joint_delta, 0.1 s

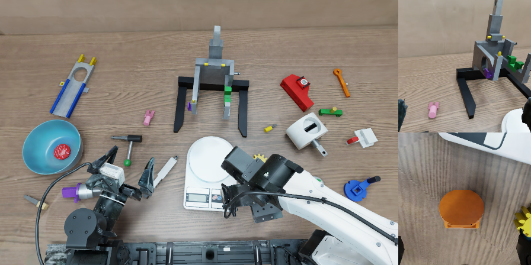R joints 47 78 48 -64 6 -54, 145 -126 93, 0 -13 -99, 99 17 -2, 81. L joints -4 1 1 -3 17 -3, 232 187 197, 94 -35 -6, -34 -94 7, 90. Camera 65 26 792, 35 0 -94, -3 -100 -1

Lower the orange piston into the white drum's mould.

R501501492500514507501 L500500500500500500501
